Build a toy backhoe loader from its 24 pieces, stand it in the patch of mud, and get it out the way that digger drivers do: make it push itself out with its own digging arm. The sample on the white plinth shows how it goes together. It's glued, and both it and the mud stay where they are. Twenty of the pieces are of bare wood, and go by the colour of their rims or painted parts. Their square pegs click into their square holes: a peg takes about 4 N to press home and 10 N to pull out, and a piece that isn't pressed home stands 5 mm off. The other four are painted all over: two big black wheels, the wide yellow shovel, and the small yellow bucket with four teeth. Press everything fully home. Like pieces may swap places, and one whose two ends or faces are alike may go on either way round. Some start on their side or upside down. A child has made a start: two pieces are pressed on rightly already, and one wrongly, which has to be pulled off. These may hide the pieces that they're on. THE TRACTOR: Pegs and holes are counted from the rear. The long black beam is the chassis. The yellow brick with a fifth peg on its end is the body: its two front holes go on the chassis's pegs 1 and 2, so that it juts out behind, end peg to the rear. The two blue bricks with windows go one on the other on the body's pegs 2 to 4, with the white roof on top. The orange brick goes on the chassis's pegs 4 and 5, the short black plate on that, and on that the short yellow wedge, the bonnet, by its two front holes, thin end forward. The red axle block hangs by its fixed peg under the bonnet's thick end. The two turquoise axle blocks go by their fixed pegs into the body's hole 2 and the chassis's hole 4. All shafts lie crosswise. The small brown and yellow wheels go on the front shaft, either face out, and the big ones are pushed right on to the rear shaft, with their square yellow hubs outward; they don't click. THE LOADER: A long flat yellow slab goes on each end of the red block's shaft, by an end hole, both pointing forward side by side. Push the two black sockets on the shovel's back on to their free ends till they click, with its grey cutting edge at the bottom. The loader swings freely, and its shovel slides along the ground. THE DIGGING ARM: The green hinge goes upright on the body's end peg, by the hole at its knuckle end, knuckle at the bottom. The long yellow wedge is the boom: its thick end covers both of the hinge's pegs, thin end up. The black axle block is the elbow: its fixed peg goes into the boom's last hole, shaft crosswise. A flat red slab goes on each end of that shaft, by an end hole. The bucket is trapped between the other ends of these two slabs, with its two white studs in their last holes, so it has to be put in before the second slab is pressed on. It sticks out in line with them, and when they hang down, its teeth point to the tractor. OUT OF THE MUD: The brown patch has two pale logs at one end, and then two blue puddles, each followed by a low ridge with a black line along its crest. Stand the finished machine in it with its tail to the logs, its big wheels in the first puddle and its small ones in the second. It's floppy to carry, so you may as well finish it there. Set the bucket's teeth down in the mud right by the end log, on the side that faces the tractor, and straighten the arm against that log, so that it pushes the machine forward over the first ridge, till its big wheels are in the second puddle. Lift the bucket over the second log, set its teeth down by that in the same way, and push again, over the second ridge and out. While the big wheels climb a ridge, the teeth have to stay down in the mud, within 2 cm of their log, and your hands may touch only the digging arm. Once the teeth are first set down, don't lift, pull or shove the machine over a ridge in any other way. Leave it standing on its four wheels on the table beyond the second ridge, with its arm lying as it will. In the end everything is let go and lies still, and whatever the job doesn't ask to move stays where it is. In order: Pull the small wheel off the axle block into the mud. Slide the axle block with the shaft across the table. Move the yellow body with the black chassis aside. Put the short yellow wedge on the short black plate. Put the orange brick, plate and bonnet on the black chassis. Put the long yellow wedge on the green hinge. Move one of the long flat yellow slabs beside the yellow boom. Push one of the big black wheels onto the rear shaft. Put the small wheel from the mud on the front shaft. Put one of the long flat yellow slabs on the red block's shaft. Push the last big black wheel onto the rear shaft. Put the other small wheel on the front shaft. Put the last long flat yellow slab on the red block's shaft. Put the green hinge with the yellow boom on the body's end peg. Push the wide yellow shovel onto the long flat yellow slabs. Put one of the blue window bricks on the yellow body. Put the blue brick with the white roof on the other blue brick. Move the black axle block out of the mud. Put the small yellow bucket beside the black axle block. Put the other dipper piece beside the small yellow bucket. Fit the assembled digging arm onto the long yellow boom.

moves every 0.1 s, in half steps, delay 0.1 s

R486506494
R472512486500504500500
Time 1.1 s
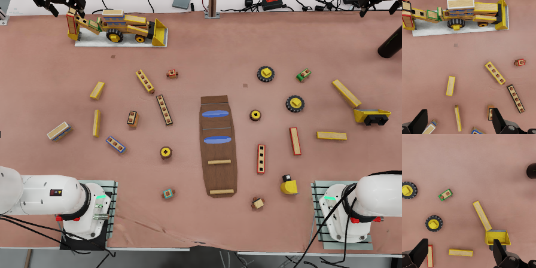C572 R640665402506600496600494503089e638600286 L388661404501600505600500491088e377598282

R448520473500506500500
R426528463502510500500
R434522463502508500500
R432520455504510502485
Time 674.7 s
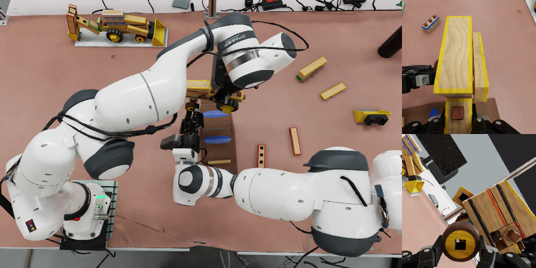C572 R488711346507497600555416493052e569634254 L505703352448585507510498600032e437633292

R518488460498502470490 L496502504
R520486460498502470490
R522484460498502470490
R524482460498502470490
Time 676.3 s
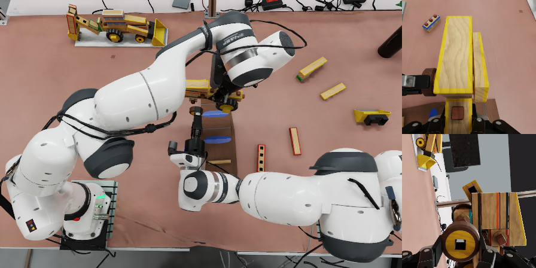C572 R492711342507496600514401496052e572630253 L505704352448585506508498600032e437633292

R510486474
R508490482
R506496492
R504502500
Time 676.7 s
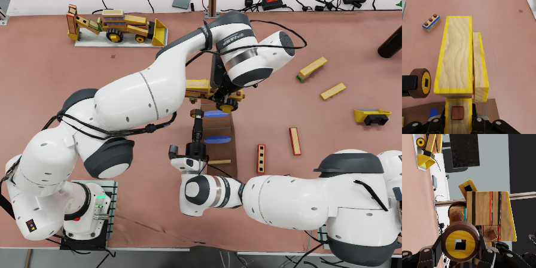C572 R493708338506496600511401495052e574628252 L505704352449586506508498600032e437633292

R502504504
R500504504
R498504504
R498504504
R498504504
R498504504
R498504504
R498504502
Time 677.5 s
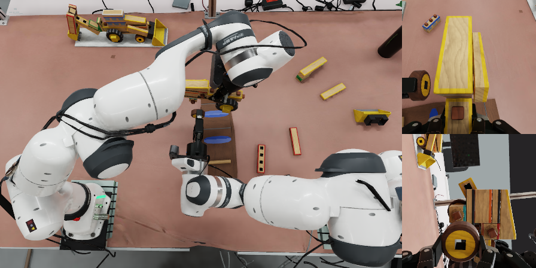C572 R494708338506496600511401495052e574628252 L505703352449586506508498600032e437633292

R496504502
R496504500
R496504500
R496504500
R496504500
R498504500
hold
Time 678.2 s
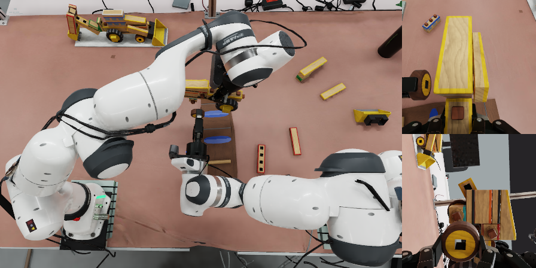C572 R493708338506496600511401495052e574628252 L505703352449586506508498600032e437633292

hold
hold
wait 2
R500500500500502504490
R500500502500500508490
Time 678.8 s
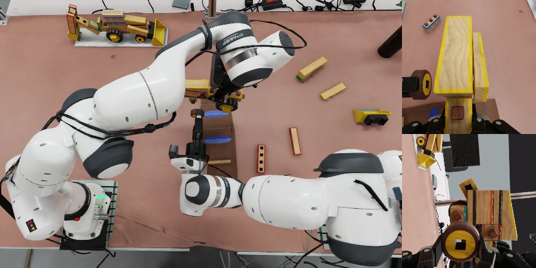C572 R493708338507496600511401495052e573628252 L505703352449586506508498600032e437633292

R496502506502500514490
R494504508502500522490
R494506510502500526490
R492508512502500528490
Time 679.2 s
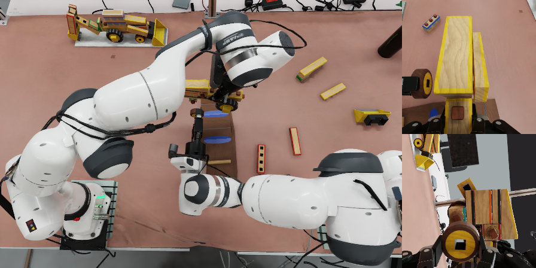C572 R493708339507496600517402495052e573629252 L505703352449586506508498600032e437633292

R490508512502498528490
R490508512502498530490
R488508512502498530490
R488508512504498530490
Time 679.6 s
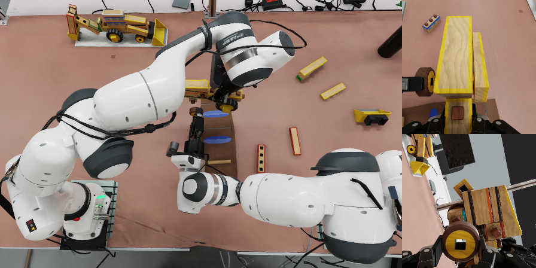C572 R492709340508496600529405494052e572630253 L505703352449586506508498600032e437633292

R488508512504498530490
R488508512502498528490
R488508512502498528490
R488508512502498530490
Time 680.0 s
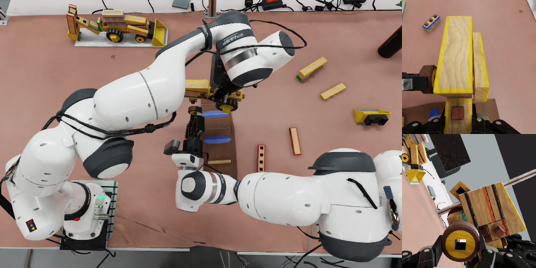C572 R490709341508496600542409493052e571631253 L505703352449586506508498600032e437633292

R488508512502498530490
R488508512502498530490
R490508514502498526490
R492506514502498522490
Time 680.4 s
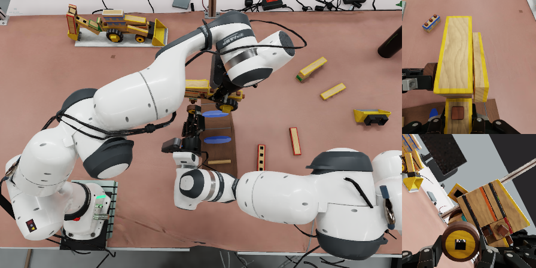C572 R489710343509496600553416492052e570632254 L505703352449586506508498600032e437633292

R494506516502500516490
R496504516500498510490
R496504514500498508490
R496504512
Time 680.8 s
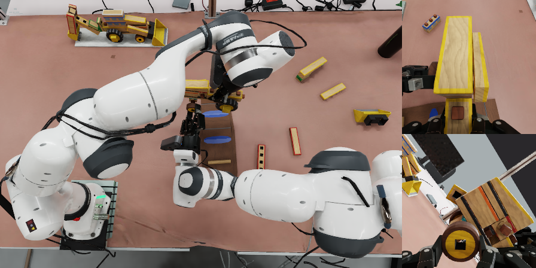C572 R489710345509496600558419492052e570633254 L505703352449586506508498600032e437633292

R496502508
R496502506
R496502504
R496502502
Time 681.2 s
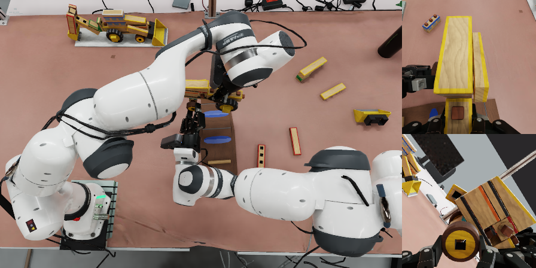C572 R489710346509497600559420492052e570633255 L505703352449586506508498600032e437633292

R496502502
hold
hold
hold
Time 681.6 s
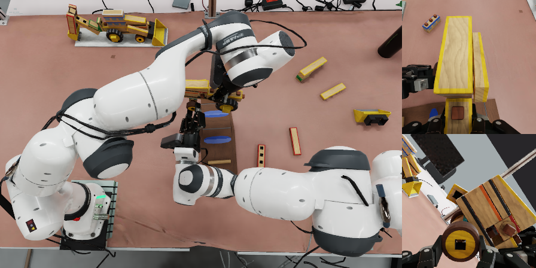C572 R489711346509497600561421492052e570633255 L505703352449586506508498600032e437633292

R498496498
R498496498
R498496498
R498496498
R498496498
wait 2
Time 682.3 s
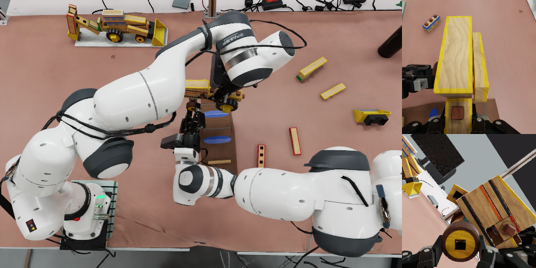C572 R488711346509497600561421492052e570633254 L505703352449586506508498600032e437633292

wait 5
R502500500
R502500502
hold
R500498504
R500498504
R500500504
R500500504
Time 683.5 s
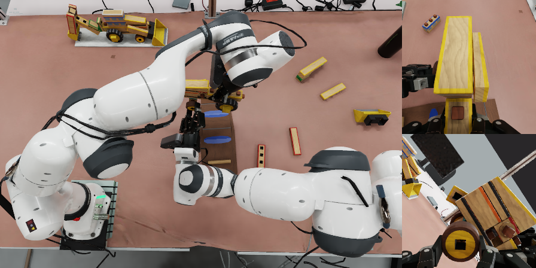C572 R488710347508496600561421492052e570633254 L504703352449585506508498600032e437633292

R500500504
R500500506
R500502506
R500502506
R500502508
R500502508
R500502508
R500502510
R500502510
R500502510
R500502510 L502500496
R502502508 L502500496
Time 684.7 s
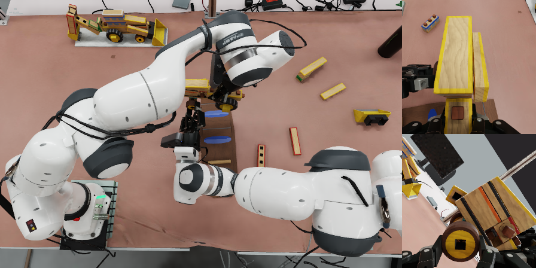C572 R488710347508496600560421492052e570633255 L504703353449585507508497600032e437633292

R502502508 L502500494
R500502506 L502500492
R500502504 L502500492
R500502504 L502500492
R500502504 L502500492
R500502504 L502500492
R500502504 L494500494498506500490
R500502504 L488500494496510500490
R500502504 L476500496492520498490
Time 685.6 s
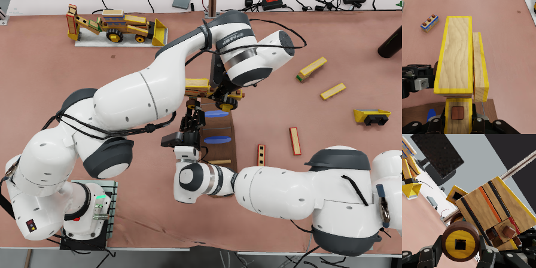C572 R488710348508496600560421492052e570633255 L504703353449586507509497600032e436632292

L462498498490528496490
L444496499488540496490
R500494494 L426494501486546496490
R498494490 L412492503486552496490
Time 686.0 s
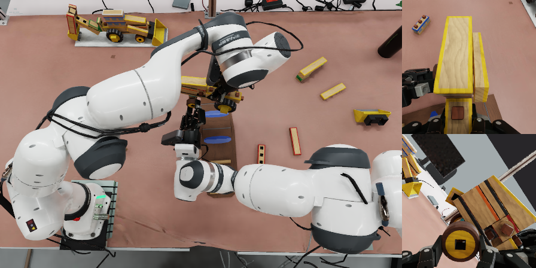C572 R489711350508497600561421493052e570633256 L503704353452587510522502597032e433627291

R498494488 L406492507486554494490
R498494488 L406492507486556494490
R498494490 L408494505488556494490
R500494492 L410496503488556494490
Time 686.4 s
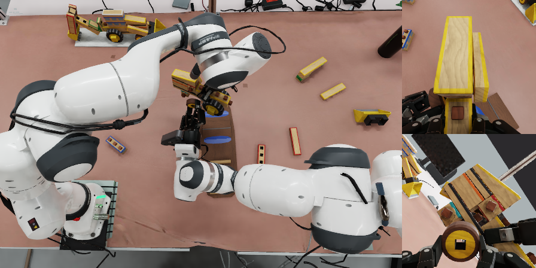C572 R488711349507497600561421493052e570633256 L495704354458590513546508588032e422615288

R508500494 L404496501488556496490
R518506498 L392496505488556500490
R526512502498508496490 L378494509488556502490
R534518490498510494490 L366492511488556504490
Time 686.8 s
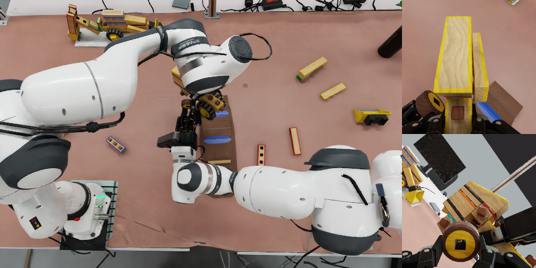C572 R483708348504496600562422494052e570633255 L492704353469594518569509572032e412607284

R542524474498512492490 L356492511486554506490
R552528469496514482490 L346490508486554508490
R562534475496516482490 L352490513490540512490
R574538487496518486490 L360488519494526514490
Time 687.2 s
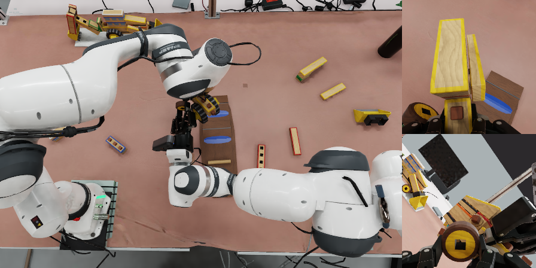C572 R478705344500495600560420496052e570634254 L488705352480596519585507552033e404602280

R586542489496522480490 L354484519492530514490
R596546495494524466490 L348478518490540512490
R598548499494524468490 L352474521492534514490
R600548503496524478490 L350476522494524516490
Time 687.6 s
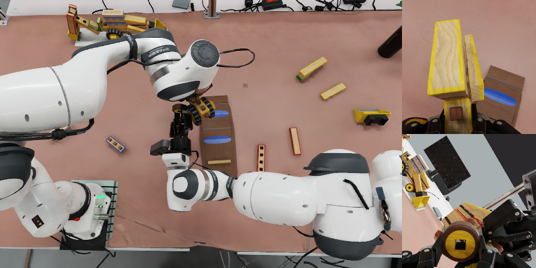C572 R476704341498495600552415496052e570634253 L486706351485597519592506540035e400600277

R604548505496524486490 L352478523498514520464
R608552507496526490490 L358484525498510522464
R610552509496526490490 L360484525498510522464
R610552511496526492490 L360486527498510522490
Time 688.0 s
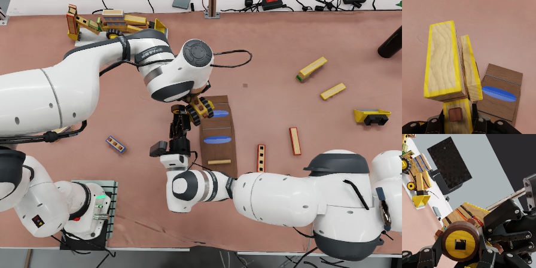C572 R475704341497494600549413496052e570634253 L485705350488597519593505536036e397599276

R610552511496526492490 L360484527498510522490
R610552511496526492490 L360484527498508522490
R610552511496526492490 L360484527498508522490
R610552511496526492490 L360484527498508522490
R610552511496526492490 L360484527498508522490
R610550511496526492490 L360484527498508522490
R610550511496526492490 L360484527498508522490
R500500500500500500490 L500500500500500500490
hold
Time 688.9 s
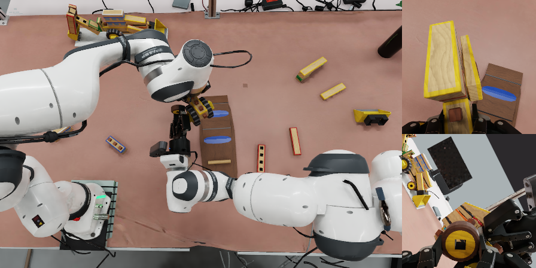C572 R475704340497494600548413496052e570634253 L485705350488597519594505535036e397599276

R492504504 L510500502
R494506506 L508500504
R496508506 L506500506500498500466
R498510506 L504500508500498500467
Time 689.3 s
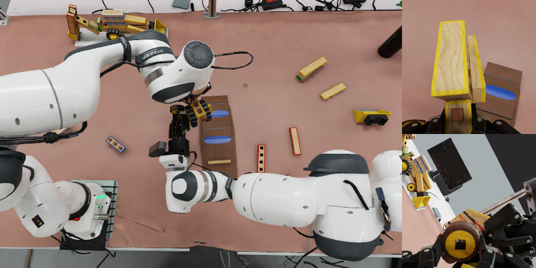C572 R474703340497494600549413496052e570634253 L485705349488597519594505534033e397599276

R498510506 L504500510500498500467
R498508506 L504500510500498500467
R498508506 L504500510
R498506506 L504500510
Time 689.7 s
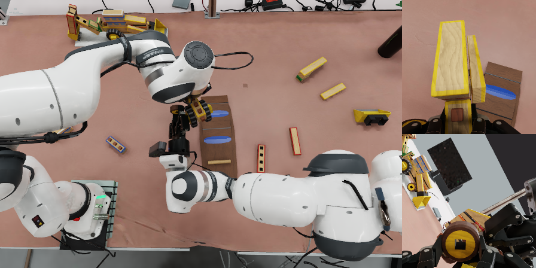C572 R474704340497494600549413496052e569634253 L485705349488597519594505534033e398599276

R498506504 L502498508
R498504502 L502498508
L500498506
hold
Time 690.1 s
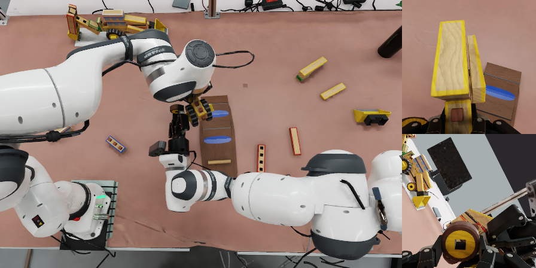C572 R474704341497494600549413496052e569635253 L486705350488597519594505535033e398600276

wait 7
Le498500498
Le500500500
L500500500e500500500
Le500500500
hold
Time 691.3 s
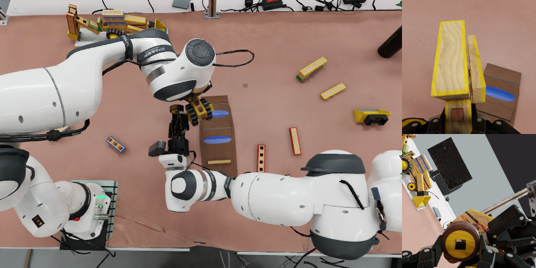C572 R474704341497494600548413496052e569635253 L486705351488597519593505535033e398600277

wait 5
Re500500500
R500502500e500500500
Re498502500
Re498502500
hold
hold
hold
hold
L504500500
L506500500
L522500506
L536500514
L550500522
L556500527
L548502524
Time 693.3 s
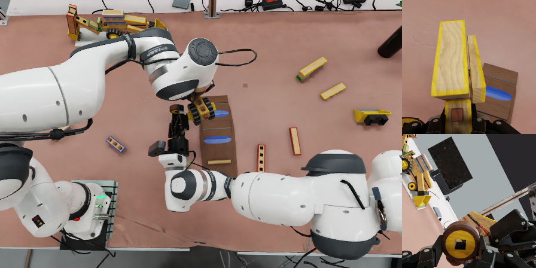C572 R474704341497494600548413496052e569635253 L489705352489597519594504535033e400601278

L542502522
L534500518
L530496516
L528494514
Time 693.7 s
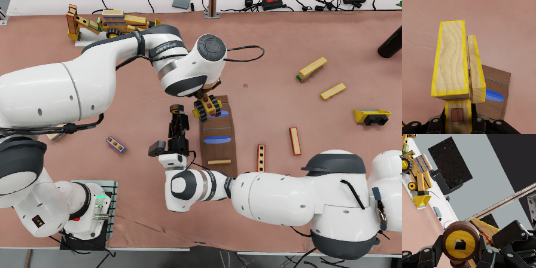C572 R474704341497494600548412496052e569635253 L494705355489598519594503535033e404603281

L524494510
L524496510
L524496510
L524496510
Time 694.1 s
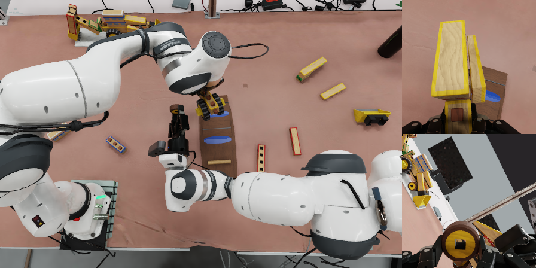C572 R474704341497494600548412496052e569635253 L497705356489598519594503535033e406604282

L520496508
L514498506
L510498504
L508498502
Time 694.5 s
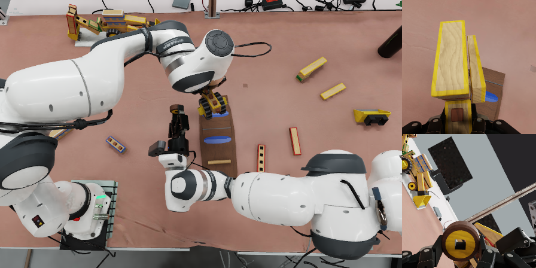C572 R474704341497494600548412496052e569635253 L499705357489598519594503535033e408605284

L506496502
L506496502
L506496502
L506498504
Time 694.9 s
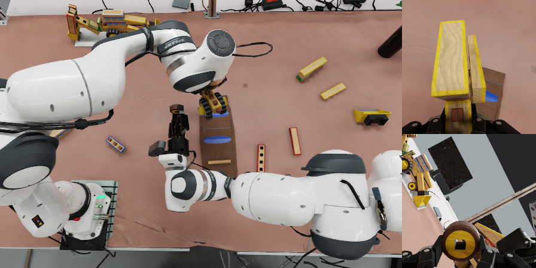C572 R474704341497494600548412496052e569635253 L499705357489598519594504535033e408605284

L504500504
hold
hold
L496500502
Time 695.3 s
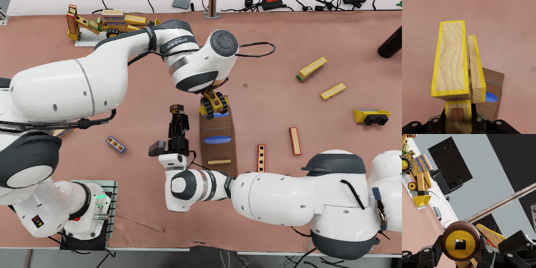C572 R474704341497494600548412496052e569635253 L500705357488597519594505535033e409606284

L496498500
hold
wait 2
L498500498500494500490
L498500498500490500490
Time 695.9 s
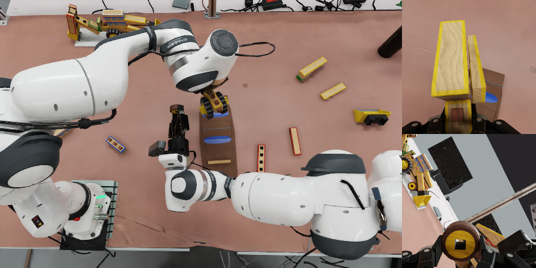C572 R474705341497494600548412496052e569635253 L500705357488597519593505535033e409606284

L500502496500480500490
L502506496500472500490
L506510494498462500490
L510514496498456500490
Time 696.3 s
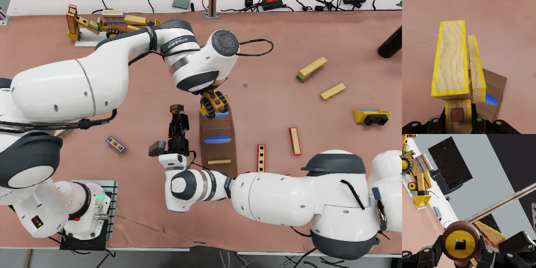C572 R474705341497494600548412496052e569635253 L499705357485597518589505545033e410606284

L514516496496452500490
L516518494496450498490
L518520492494448498490
L520520488494448496490
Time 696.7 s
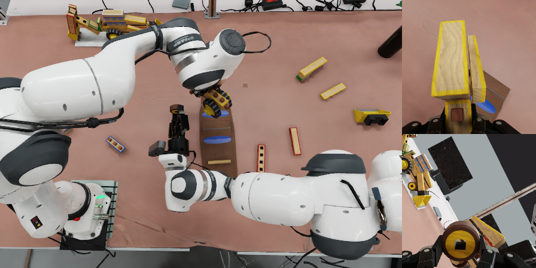C572 R474705341497494600548412496052e569635253 L499706357481597517578505563033e412608285

L518520486492448496490
L518518486492446496490
L518518486492446496490
L518516486492446496490
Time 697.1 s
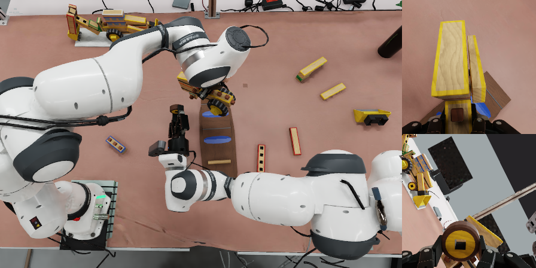C572 R474705341497494600548412496052e569635253 L500708356477597510555504583033e416611288

R508510496498498506490 L518518486492448496490
R518518492498496510490 L518518486492448496490
R538538484494494520490 L518518486494448496490
R556552477492492528490 L518518486494446496490
